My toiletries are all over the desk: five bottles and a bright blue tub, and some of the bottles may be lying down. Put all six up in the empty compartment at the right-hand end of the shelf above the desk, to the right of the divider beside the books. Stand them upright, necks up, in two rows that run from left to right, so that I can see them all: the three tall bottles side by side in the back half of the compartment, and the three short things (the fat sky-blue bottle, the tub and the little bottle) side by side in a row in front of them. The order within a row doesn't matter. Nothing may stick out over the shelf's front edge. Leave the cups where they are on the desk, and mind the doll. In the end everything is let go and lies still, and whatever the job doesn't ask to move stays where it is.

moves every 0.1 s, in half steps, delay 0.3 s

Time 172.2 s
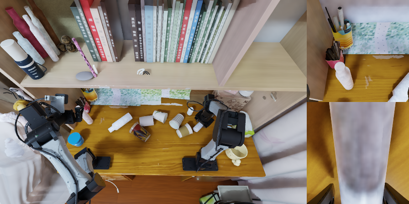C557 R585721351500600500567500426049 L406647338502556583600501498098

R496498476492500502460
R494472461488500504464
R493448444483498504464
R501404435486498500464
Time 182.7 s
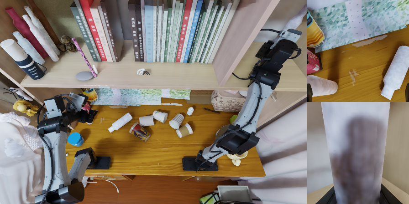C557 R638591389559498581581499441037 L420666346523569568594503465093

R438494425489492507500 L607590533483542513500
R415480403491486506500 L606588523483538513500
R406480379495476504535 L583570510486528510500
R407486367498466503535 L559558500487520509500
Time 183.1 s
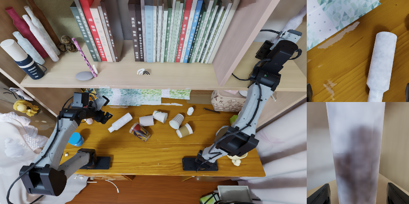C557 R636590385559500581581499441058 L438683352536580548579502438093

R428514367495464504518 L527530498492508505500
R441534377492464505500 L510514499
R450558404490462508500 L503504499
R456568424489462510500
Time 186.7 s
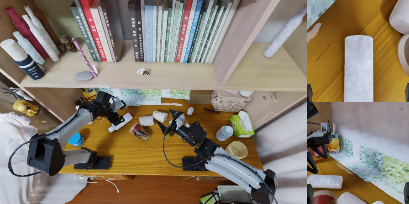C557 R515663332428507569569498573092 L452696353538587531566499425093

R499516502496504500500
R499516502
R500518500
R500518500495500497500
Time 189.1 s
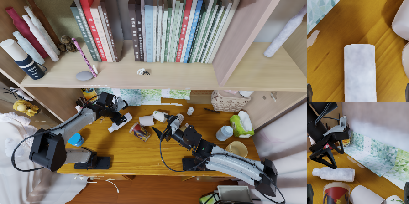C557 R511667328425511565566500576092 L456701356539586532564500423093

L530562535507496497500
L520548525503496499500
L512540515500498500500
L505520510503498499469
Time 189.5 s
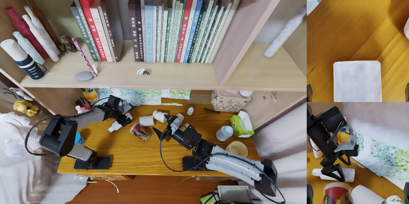C557 R511667328425511565566500576092 L461715360539587531564499423093

L502508508503498499469
L500502507504496498483
L500502504
L500504504
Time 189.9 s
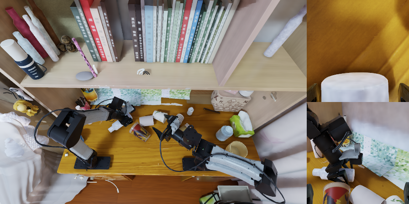C557 R511667328425511565566500576092 L463721361538588529563498423071

L499504502
L494506491496498502460
L489506484491498506460
L486486470484498506460
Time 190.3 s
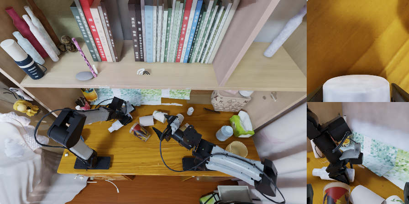C557 R511667328425511565566500576092 L463721362539587530564498423062

L480464457477496509460
L489416458473488502460
L503370469473480495490
L534344488472470480490
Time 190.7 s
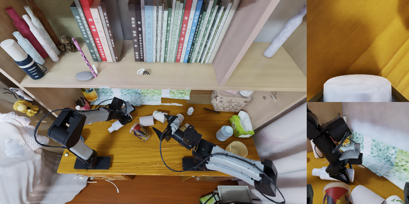C557 R511667328425511565566500576092 L462721360537588529565497424051

L553344491467462470490
L559384478457460468490
L560416469451458469490
L562444466446458473490
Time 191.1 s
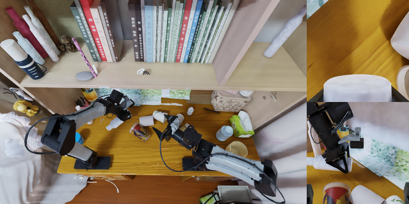C557 R511667328425511565566500576092 L464703360538589524572488431051

L565458468443460474490
L566468471443460474490
L566470471443460474490
L566476466441462477490
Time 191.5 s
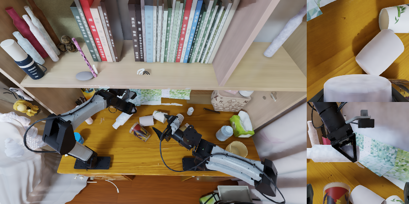C557 R511667328425511565566500576092 L474690359547587516580466450051

L567480462440464479490
L563484460440466483490
L559484459438466486490
L553482461436468488490
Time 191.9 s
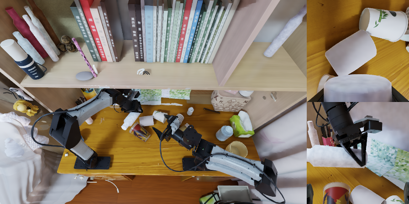C557 R511667328425511565566500576092 L484689356553585504583449477051

L548480462435468490490
L540480459433470493490
L536478459432472495490
L530476460433472498490
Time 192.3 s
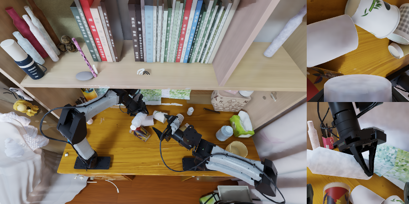C557 R511667328425511565566500576092 L492690351557582490582443506051

L524476458432474499490
L519474460430474503490
L513472461428476502490
L508472465427476503490
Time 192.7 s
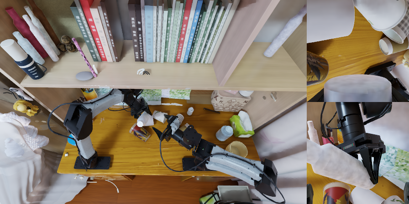C557 R511667328425511565566500576092 L497691348560577476579449533051

L503470466427476503490
L500468469427476506490
L497466475427474506490
L498470480433476505490
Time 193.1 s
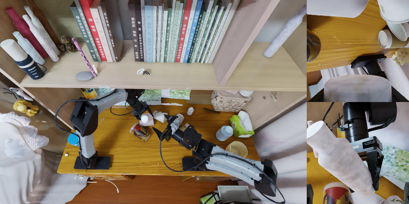C557 R511667328425511565566500576092 L499691344561570462575464555051

L497472482437478505490
L499476487450482504490
L498478492461486501490
L499474494472490499490
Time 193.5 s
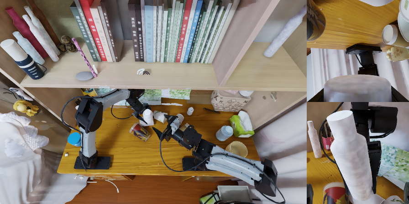C557 R511667328425511565566500576092 L499691342562561451570484570051

L499472494478492498490
L499472494482494495490
L499472494483494496490
L499474494483494496490
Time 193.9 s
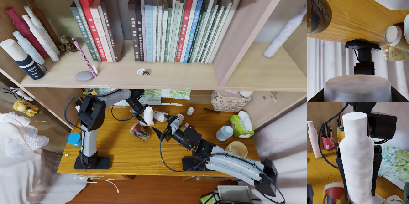C557 R511667328425511565566500576092 L499692341563556447567495574051

L498474496483494496490
L498478496485496498490
L498484496489498498490
L497492493493500500490
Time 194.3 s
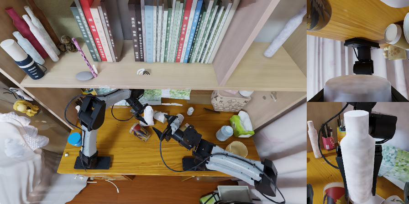C557 R511667328425511565566500576092 L500692341564555446567495574051

L497498493
hold
hold
hold
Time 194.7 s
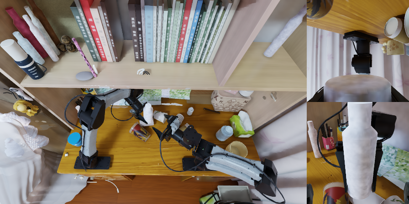C557 R511667328425511565566500576092 L499689341566551444565499576051

hold
R489488507504498505500
R480474513508498510500
R466474523507496511500
R462472530507496511500
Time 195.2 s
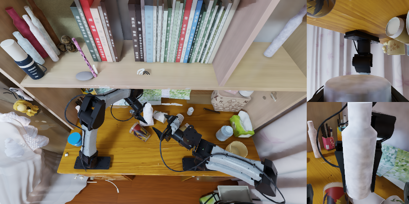C557 R511667328425511565566500576092 L499689341565551444565500576051

R459470535508496510500
R456468536510496511500
R452474534508496510500
R451474535508498510500
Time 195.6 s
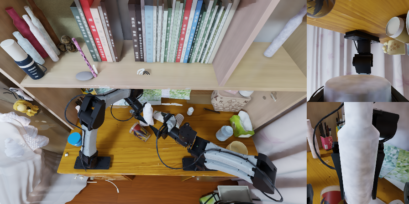C557 R506669333425512565566500575092 L499689341565551444565500576051

R454478535507498507500
R456482536506498506500
R467486529504498505500
R474492522503498502500
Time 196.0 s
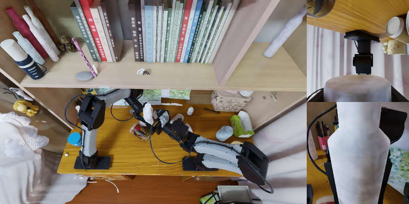C557 R499671339425513565566500575092 L499689341566551444565500576051

R485490509503498502470
R491490504503498502470
R496488500503498502484
R496490500
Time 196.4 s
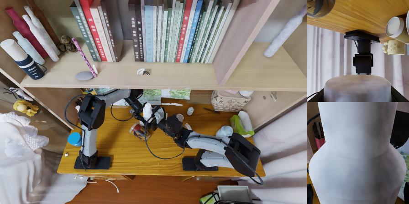C557 R494671344426514565566500575085 L499689341566551444565500576051

R496490500
R496490500
R497492501503498502460
R498494499502498501460
R498498499502498501460
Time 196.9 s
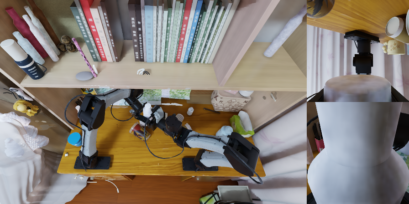C557 R493671344426513565566500575063 L499689341566551444565499576051

R498498499502498501460
R498498499502498501460 L500500500499500502537
L501500498499500502537
L501500498499500502531
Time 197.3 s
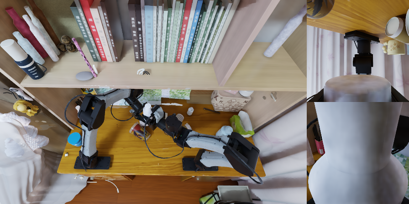C557 R493670344426512566566499575051 L499689341566551444565499576051

R502496501 L499502497
R503496502 L498504496
R503496502 L499504497
R503496502 L499504497
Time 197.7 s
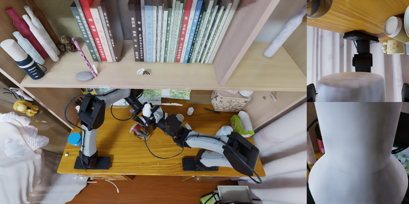C557 R492671344424513564564499576051 L499688341566551445565498576086

R503498502 L476500501496502502500
L452496508493506503500
L438496522496508502500
L433494535500508500500
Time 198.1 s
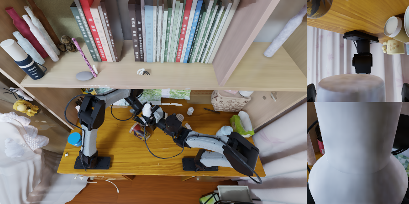C557 R492670344424512564564499576051 L499689341566551444565499576086

L420502551510506499500
L411506562515504498500
R526508512497506498490 L407524557524502499500
R552516523493512493490 L407538545528500501500
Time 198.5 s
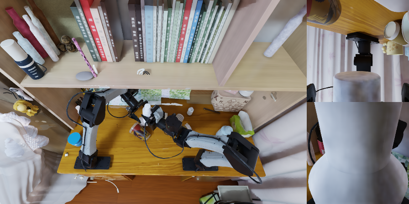C557 R492670344424512564564499576051 L492689347565551443565500576086

R599518539492524490490 L414542505533502507500
R627522543490528489490 L421542478540504511500
R657522543490536489490 L414516457559506516500
R670526539488538490490 L404492453575508519500
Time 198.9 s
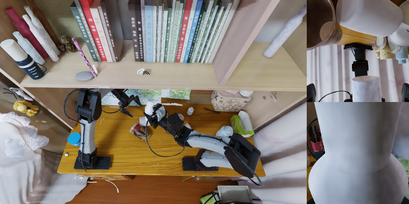C557 R498669348428511569569499572051 L477693357567555451562494578086

R675524526485540490490 L398480463582510524500
R675522516484540492490 L399478476582510528500
R671520500484540495490 L405482497579512532500
R667520490483538496490 L406484502576512534500
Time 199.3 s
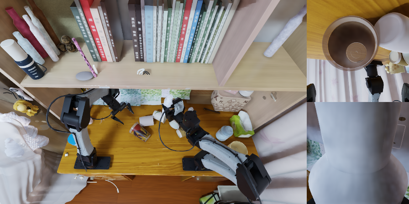C557 R522666357446510584584499554051 L466697348562567459564487576086

R664514476482538498490 L409476513576514537500
R659506466483538501490 L412470520578514538500
R647486451486538503490 L415462526579514540500
R639462441491536504490 L415460529578512542500
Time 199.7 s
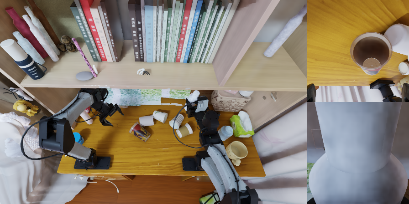C557 R560661361481508598598499519051 L450691343550586490569467564086

R629444428493536503490 L418454533578512542500
R622438419493536503490 L417450537578512545500
R605430413492534505490 L421444538576510544500
R592426411491534506490 L427438537576510544500
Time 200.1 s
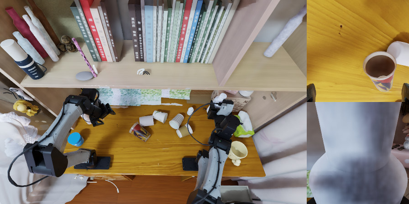C557 R592656353516510598599499484051 L438684343535592519578460548086

R569414421492528505490 L438442534568508538500
R551404431496524502490 L447444531562506537500
R528416456497514501490 L460456526547502527500
R514432474497508501490 L469464523537500521500
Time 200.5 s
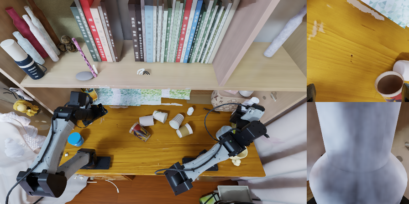C557 R617641337547509588588497453051 L428677344522585548586461531086

R499470494 L477472521528500515500
R494498501497496508490 L484478521523500512500
R492514505498494511490 L487480520521500508500
R492516505498494511490 L489480521519500507500
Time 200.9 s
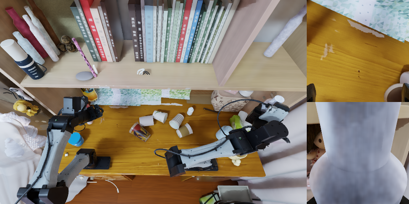C557 R624624328559505580580492441051 L424673345514578561591465524086

R492516505498494511490 L490480520519500507500
R494514506498494511490 L492478521519500507500
R495512504497496508490 L493480519516500505500
R496506502498496506490 L495484516512500503500
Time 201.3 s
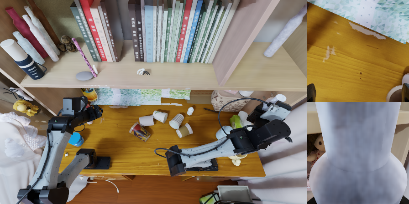C557 R624623328559505580581492441051 L423673345513577562591466523086

L496492510508500503500
R497494501 L498496506
R497492501
R500496500
